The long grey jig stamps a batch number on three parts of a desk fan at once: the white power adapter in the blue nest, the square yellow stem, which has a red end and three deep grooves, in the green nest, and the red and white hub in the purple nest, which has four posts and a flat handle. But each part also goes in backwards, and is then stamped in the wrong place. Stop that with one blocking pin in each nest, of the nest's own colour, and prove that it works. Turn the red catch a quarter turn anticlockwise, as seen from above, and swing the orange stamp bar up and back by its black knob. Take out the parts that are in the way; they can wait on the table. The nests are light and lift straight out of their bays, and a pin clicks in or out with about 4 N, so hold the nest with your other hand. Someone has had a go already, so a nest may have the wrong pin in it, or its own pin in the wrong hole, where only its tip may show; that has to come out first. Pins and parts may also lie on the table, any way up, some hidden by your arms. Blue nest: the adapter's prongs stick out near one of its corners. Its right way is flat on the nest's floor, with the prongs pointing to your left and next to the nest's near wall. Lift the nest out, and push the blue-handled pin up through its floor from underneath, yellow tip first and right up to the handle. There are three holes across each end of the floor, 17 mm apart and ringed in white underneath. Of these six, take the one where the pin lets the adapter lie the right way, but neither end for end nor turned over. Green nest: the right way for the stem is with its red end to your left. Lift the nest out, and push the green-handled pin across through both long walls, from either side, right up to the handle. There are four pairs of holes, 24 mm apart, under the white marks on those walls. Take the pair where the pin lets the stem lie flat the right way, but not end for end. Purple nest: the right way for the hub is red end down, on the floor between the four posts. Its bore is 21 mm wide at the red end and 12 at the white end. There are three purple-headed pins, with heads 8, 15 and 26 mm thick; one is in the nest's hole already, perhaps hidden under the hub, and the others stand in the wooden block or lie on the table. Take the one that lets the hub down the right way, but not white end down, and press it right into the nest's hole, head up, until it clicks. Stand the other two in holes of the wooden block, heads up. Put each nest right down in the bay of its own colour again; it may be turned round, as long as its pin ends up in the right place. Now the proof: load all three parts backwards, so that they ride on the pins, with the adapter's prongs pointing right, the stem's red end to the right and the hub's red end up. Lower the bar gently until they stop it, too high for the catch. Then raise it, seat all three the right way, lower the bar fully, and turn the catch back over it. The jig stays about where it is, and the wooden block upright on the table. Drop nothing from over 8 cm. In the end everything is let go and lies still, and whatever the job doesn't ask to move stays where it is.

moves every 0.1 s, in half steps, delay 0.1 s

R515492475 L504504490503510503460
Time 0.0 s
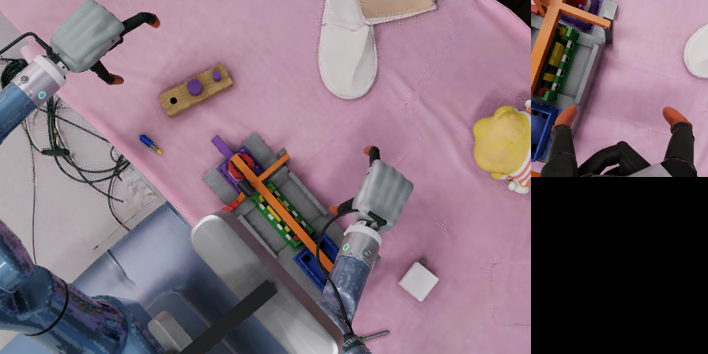C582 R541819296478595522550492586104e551739202 L450794346551586506556461573099e384718305

R529482451 L511506480509520505460
R542482443 L513508477510524507478
R542480443 L516510471509524505494
R540480439 L517510467509524505500
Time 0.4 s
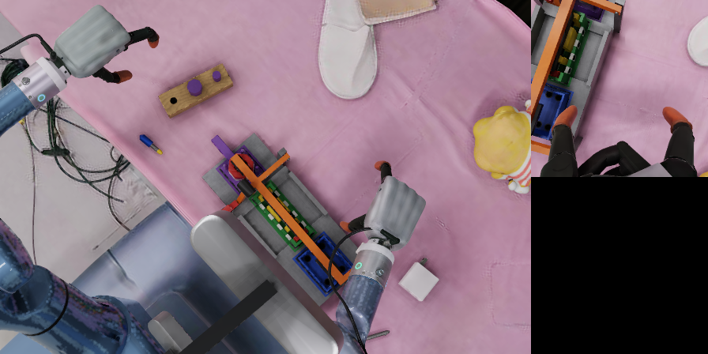C582 R546815286478595522550492586104e556735194 L452795342548587504568459561053e385718306

R538482442 L519510465509524505500
R538484442 L519512465509524505500
R538484439 L521514462509526505500
R539484441 L520512464509524505500
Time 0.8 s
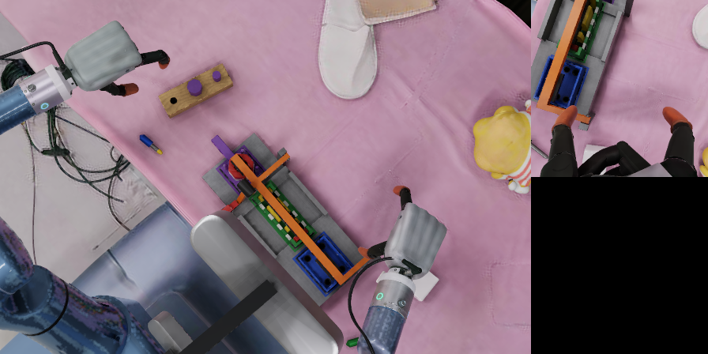C582 R554812274478595522550492586104e560730183 L456798334545589501579459545053e386720307

R539486441 L520512464509524505500
R539486438 L520512461507524507500
R539490438 L521512462507524507500
R538500439 L521514460509524505500
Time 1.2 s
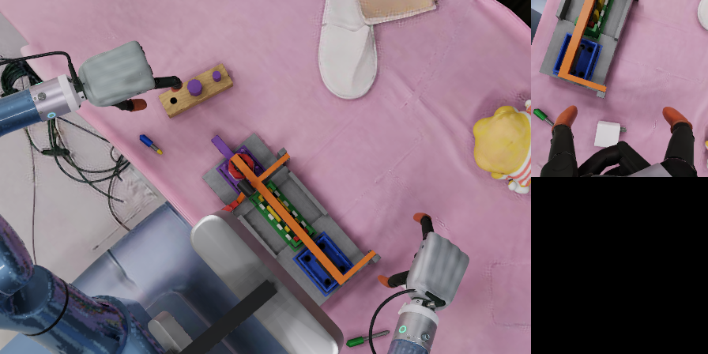C582 R561808263478595522550491586104e562725171 L460800327541591499587461529053e389721308

R539510438 L523516458510526507500
R536512446 L520514461507524507500
R523508470 L523516458510526507500
R508502491 L527520448512532508500
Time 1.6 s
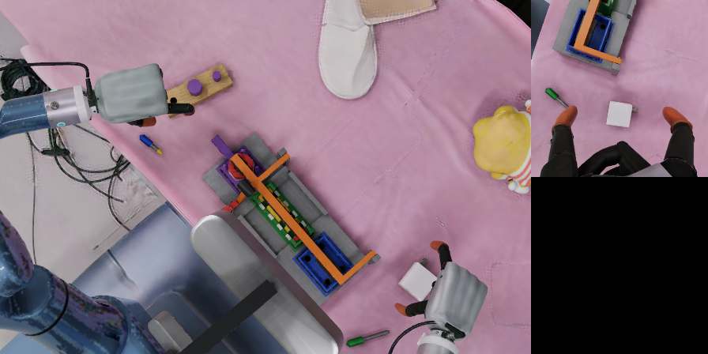C582 R567810253478595522550492586104e562724163 L464803319537593500593464510053e393721311

L529522440512536508500
L529522442513536509500
L529522442513536509500
L531522441513536509500
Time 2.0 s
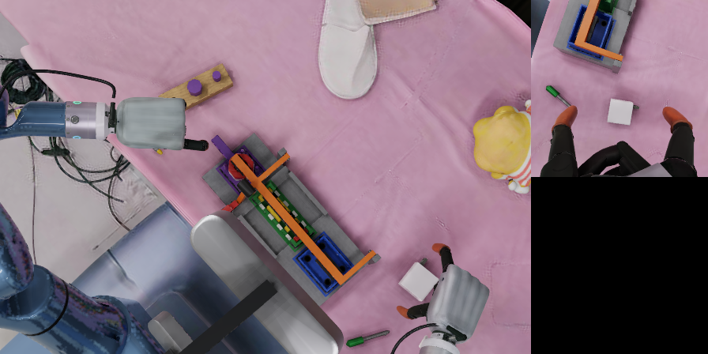C582 R567810253478595522550492586104e562723162 L470807307531595500594470482053e399721313

L529522440512536511500
L529522440510536510500
L528522444512536508500
L526524443513536509500
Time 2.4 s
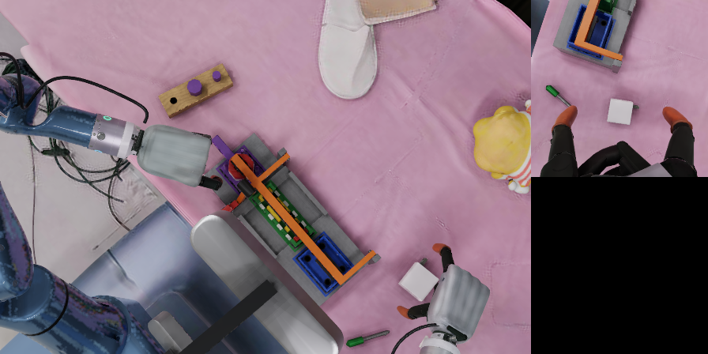C582 R567810253478595522550492586104e562723162 L476812296524597502588479456053e408720316

L528524444513536509500
L525524447512534508500
L514516467507520507500
L512514473506518505500
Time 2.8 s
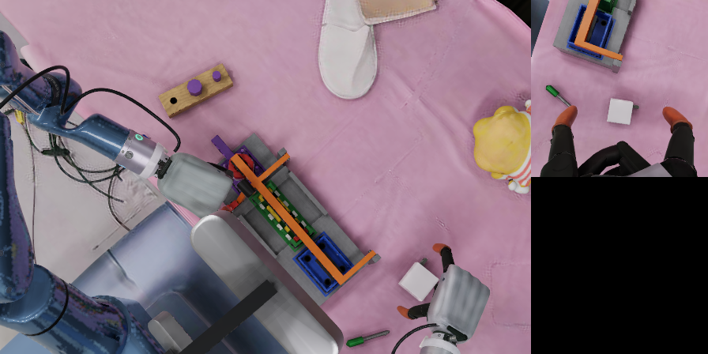C582 R567810253478595522550492586104e562723162 L481816286519598505577488437052e418719318

L513516474509520505500
L515514473507520504500
L509512478504514504500
L505512486504514504500
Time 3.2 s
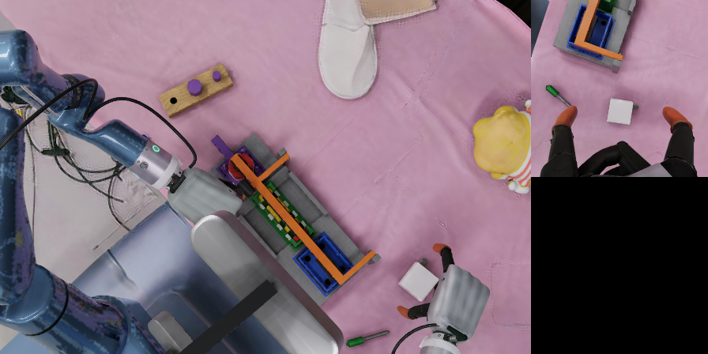C582 R567810253478595522550492586104e562723162 L483819281517598508569493428052e424719318

L504514490504514504500
L505512491504512504500
L503510491503510503500
L504510493504510501500
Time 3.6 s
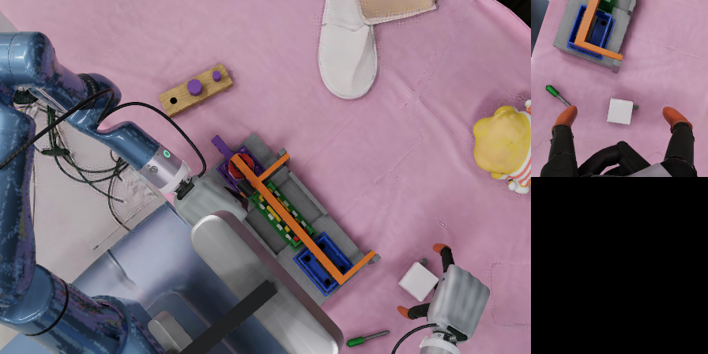C582 R567810253478595522550492586104e562723162 L484821280515598509563497422052e429719318

L503510491504510501500
L503508491503508503500
L501506496503504503500
hold
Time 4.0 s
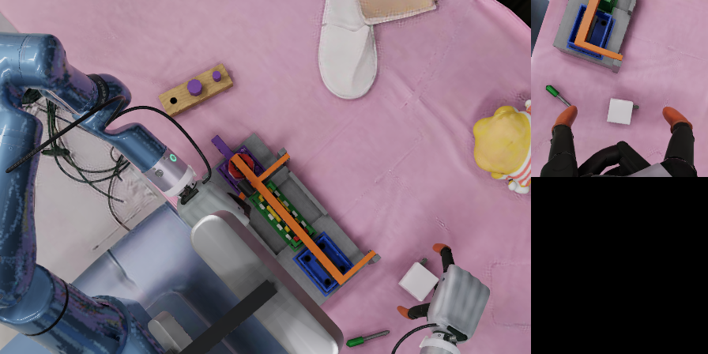C582 R567810253478595522550492586104e562723162 L484823278515598511559500419052e431719318

hold
hold
hold
L501508499
L501516499
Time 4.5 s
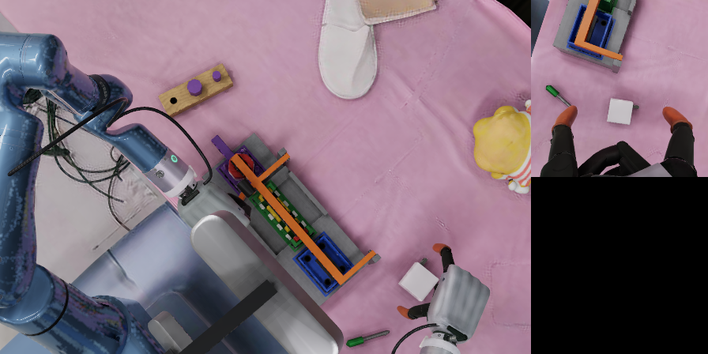C582 R567810253478595522550492586104e562723162 L485823278515598511559500419052e432720318

L500522500
L500522500
L499522499
L497522500
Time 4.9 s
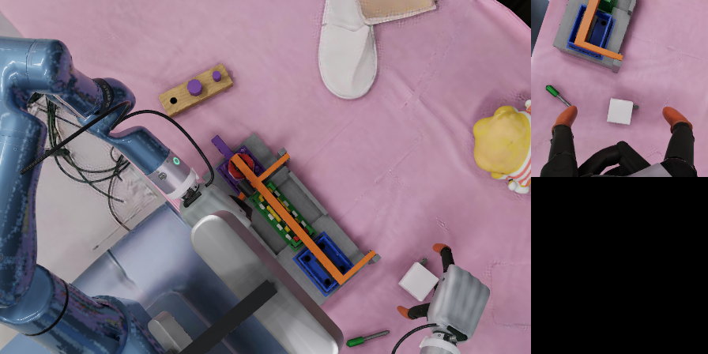C582 R567810253478595522550492586104e562723162 L485827278515598511559500419052e432724317

L500514497
L504506493
L507502493
L508500488
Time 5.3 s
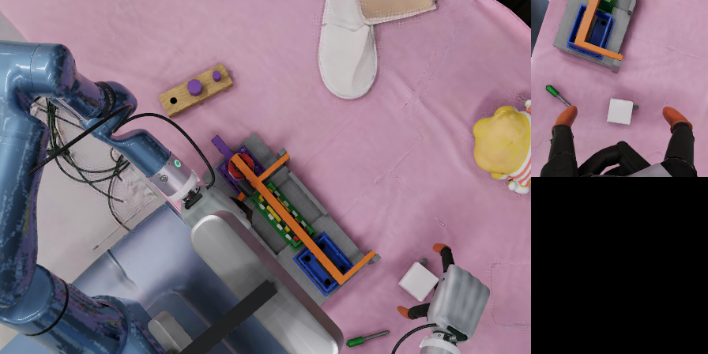C582 R567810253478595522550492586104e562723162 L485829277514598511559500419052e433726317

L505500491
L503500491
L503500491
L503498491
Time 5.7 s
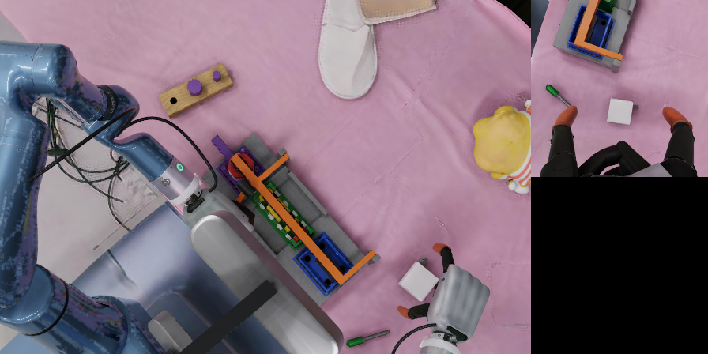C582 R567810253478595522550492586104e562723162 L486830276514598511559501419052e433726317

L504498490
L505498489
L507498487
L508496488
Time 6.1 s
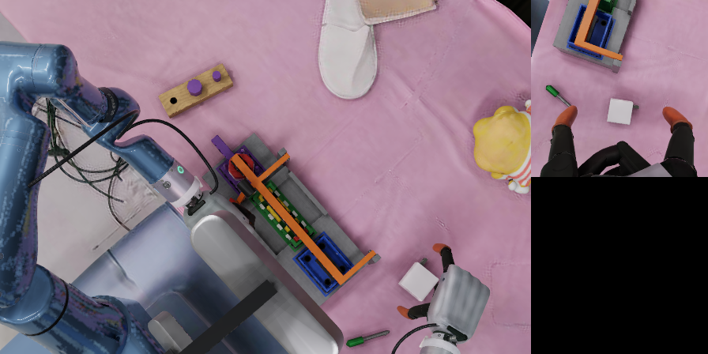C582 R567810253478595522550492586104e562723162 L486830275514598512559501419052e433726317

L511496488
L511496488
L512494490
L514494491
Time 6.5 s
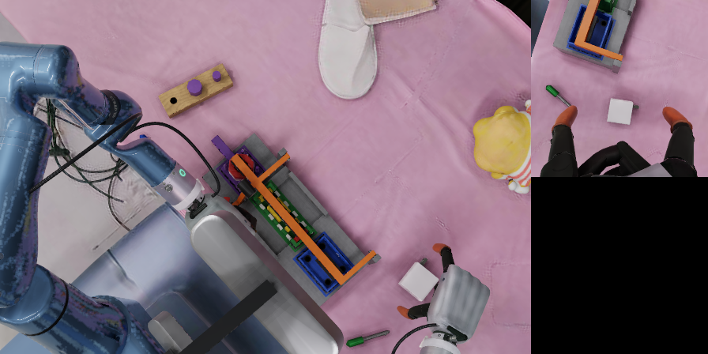C582 R567810253478595522550492586104e562723162 L487830274513598511559501419052e434726317

L515494492
L520494494
L517494497
L514494500
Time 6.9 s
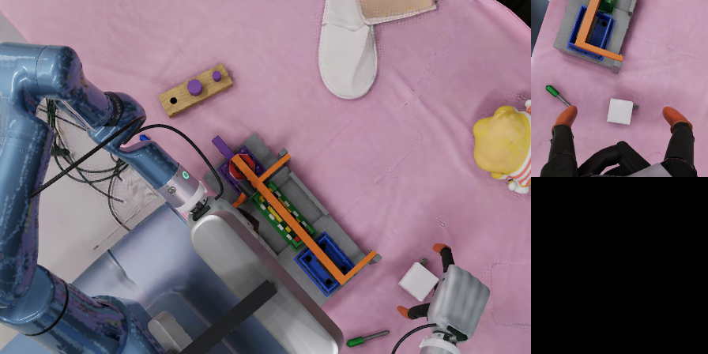C582 R567810253478595522550492586104e562723162 L488830273513599511559501419052e434726316

L510496504
L509496503
L509496503
L507496504
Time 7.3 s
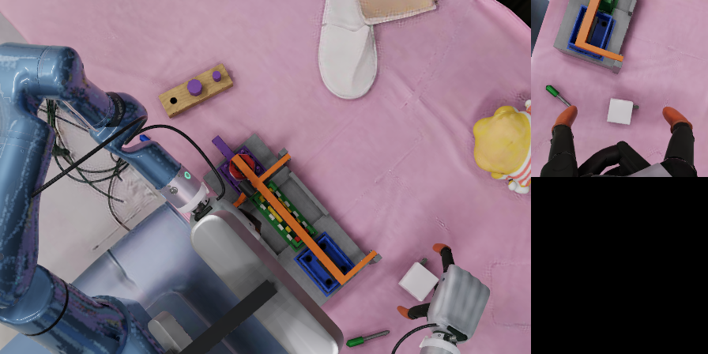C582 R567810253478595522550492586104e562723162 L488830273514599511559501419052e435726316

L506498503
L506498503
L506498503
L506498503
L499488499
L493476493
L490470493
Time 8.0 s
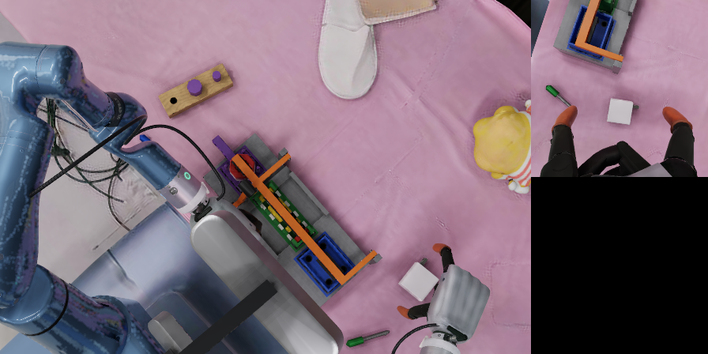C582 R567810253478595522550492586104e562723162 L489827272516598511558500419052e434724317

L486474495
L492454514504492498500
L498432531508486491500
L509434555510482490500
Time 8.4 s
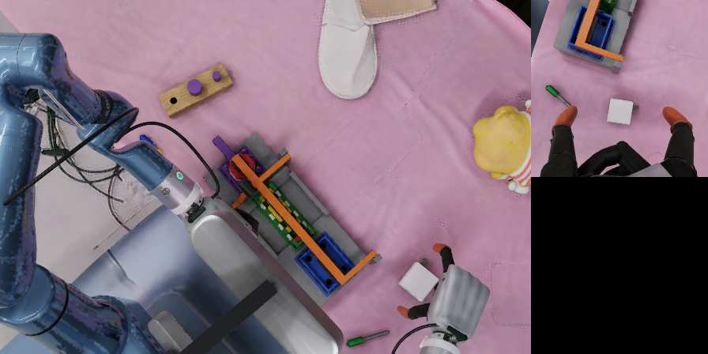C582 R567810253478595522550492586104e562723162 L488816274519597514562500422052e429717318

L514446567510482493500
L515472555508486494500
L510494534504492496500
L504504523503494497500
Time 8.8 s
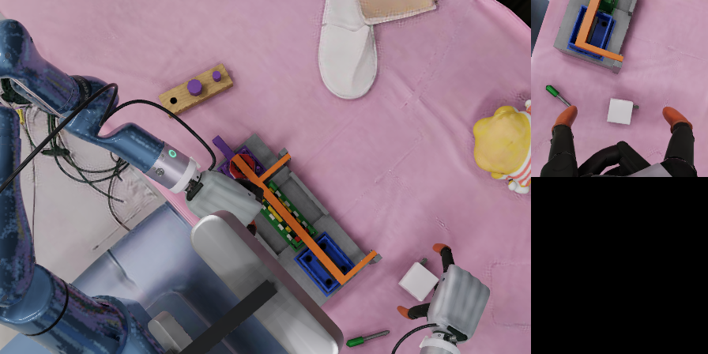C582 R567810253478595522550492586104e562723162 L492809285522595522569500428052e424710318

L503504517
L502502513501496499500
L503502511
L502504510500496500500
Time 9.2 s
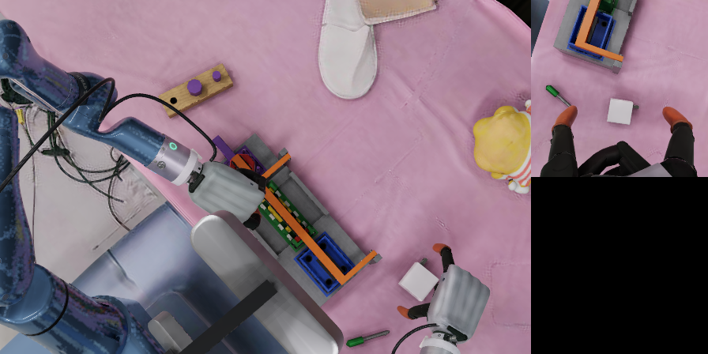C582 R567810253478595522550492586104e562723162 L493809289523594524571500430052e423711318

L502504513501496499500
L500504508
L497504503
L497502500
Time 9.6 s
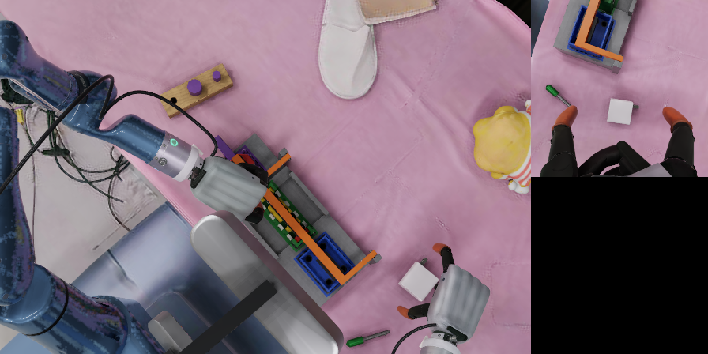C582 R567810253478595522550492586104e562723162 L494809291524594525572500431052e422711318

L496502499
L496504499
L496504499
L496504499
L496502499
L496502499
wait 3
L503510503
L506518505
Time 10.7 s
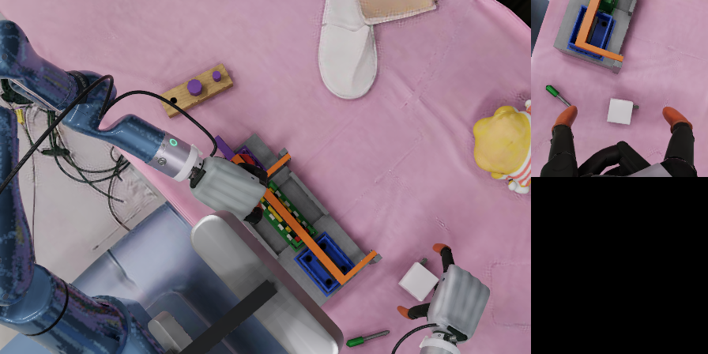C582 R567810253478595522550492586104e562723162 L494810291524594525573500431052e422712318

L507518504
L506510500
L504508501
L504510504
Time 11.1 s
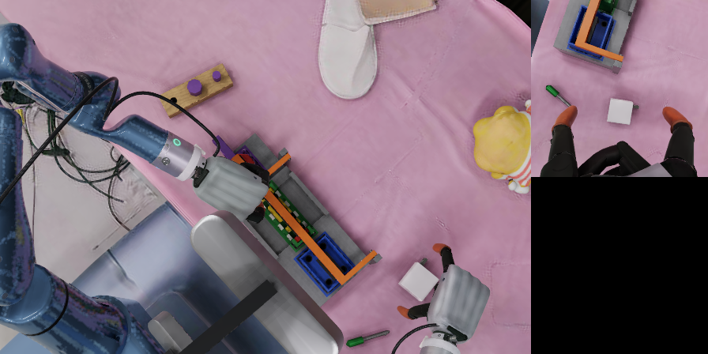C582 R567810253478595522550492586104e562723162 L495813291523594525573500431052e424715318

L504514504
L506514503
L504510501
L503504500501500499460
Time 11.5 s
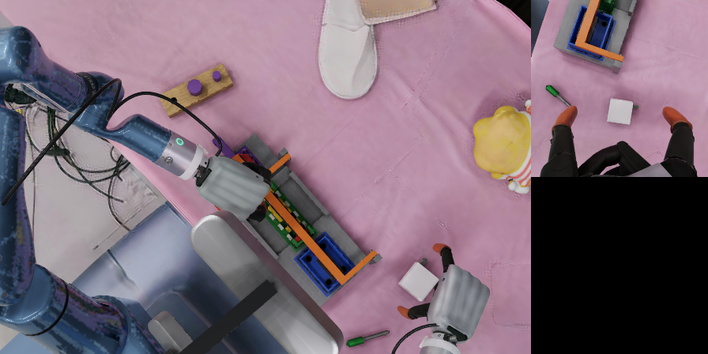C582 R567810253478595522550492586104e562723162 L495816292523594525573500431052e424717318

L501500501501500499460
L501500501500498500475
L501500501500498500475
L501500501500498500475
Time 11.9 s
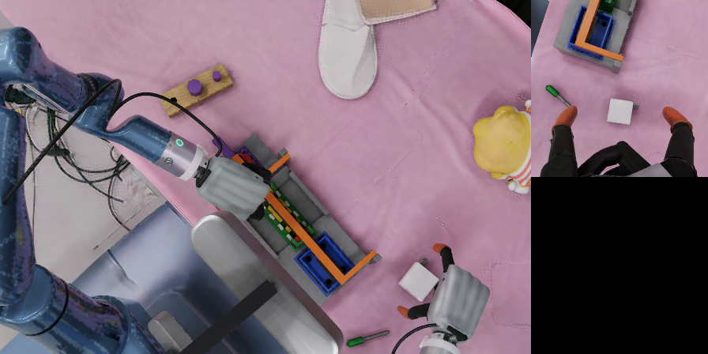C582 R567810253478595522550492586104e562723162 L495816292524594525573500431030e424717318

hold
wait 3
L507482507
L513466512
L519456518
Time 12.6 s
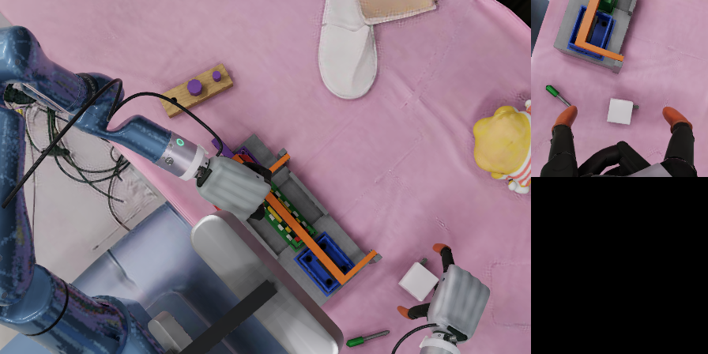C582 R567810253478595522550492586104e562723162 L496813292523594525573500432030e425715318

L522458520
L528460523
L529464524
L532466530
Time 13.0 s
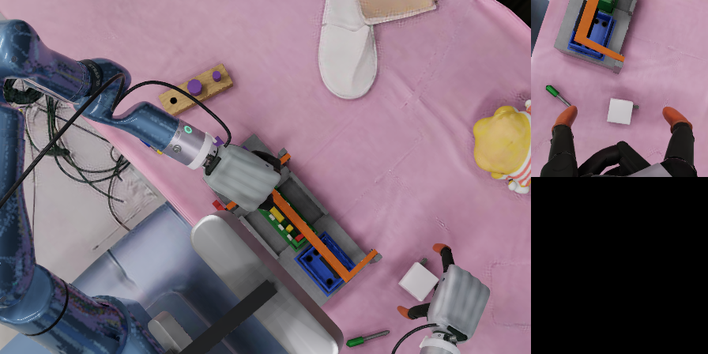C582 R567810253478595522550492586104e562723162 L500806296522594525573500432030e427708318

L534470531
L535474533
L534480531
L534486531
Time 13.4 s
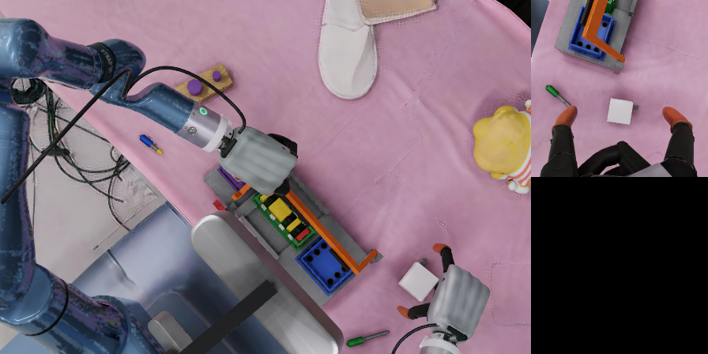C582 R567810253478595522550492586104e562723162 L507801302523594525573500432030e431705317

L535490530
L535496530
L535500530
L534504529
